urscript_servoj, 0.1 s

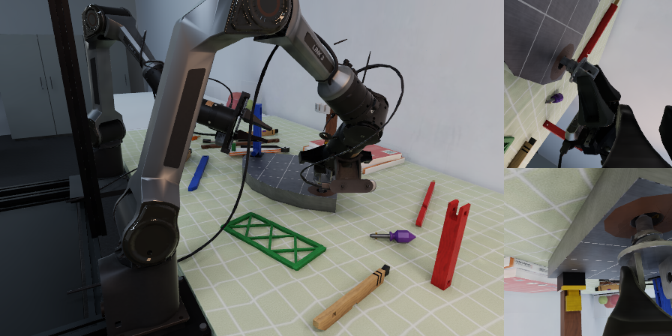R joints 0 111 -67 67 53 64, 405 -136 81, 24 71 -66, -93 36 4, 28. L joints -55 96 -43 -34 -34 -92, 316 -25 149, 79 -53 -32, 46 16 87, 23. Camera -46 -676 337, 42 84 -34, 89 -45 0
servoj([0.0049, 1.9373, -1.1718, 1.1695, 0.9200, 1.1180]) # right
rq_move(183) # right
servoj([-0.9642, 1.6755, -0.7592, -0.5961, -0.6010, -1.6092]) # left
rq_move(197) # left

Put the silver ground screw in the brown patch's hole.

servoj([0.0072, 1.9364, -1.1604, 1.1715, 0.9095, 1.1199]) # right
rq_move(255) # right
servoj([-0.9647, 1.6778, -0.7609, -0.5957, -0.6001, -1.6076]) # left
